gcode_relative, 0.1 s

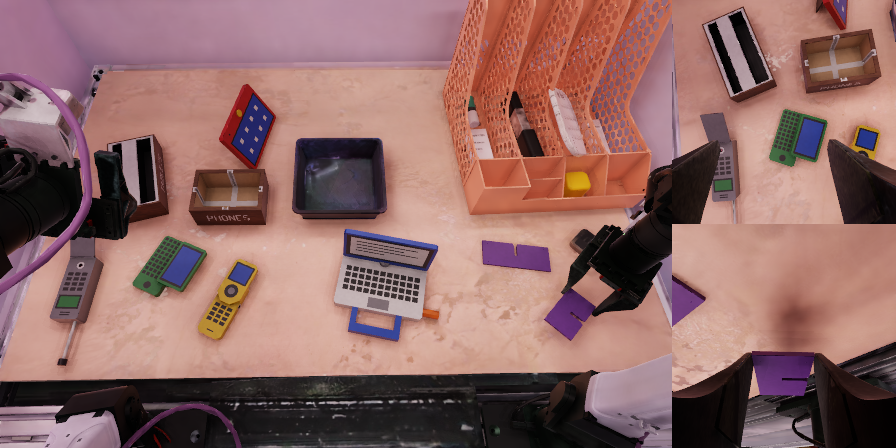R 195 -395 45, -7 3 -100, -72 -70 2, 47. L 268 323 245, 81 -5 -58, -12 -99 -9, 88. Camera -24 18 701, 48 -1 -88, -1 -100 0

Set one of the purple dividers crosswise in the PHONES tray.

T1 G91 G1 X8.3 Y21.7 Z13.6 A1.0 B0.6 C-1.9 S1.1
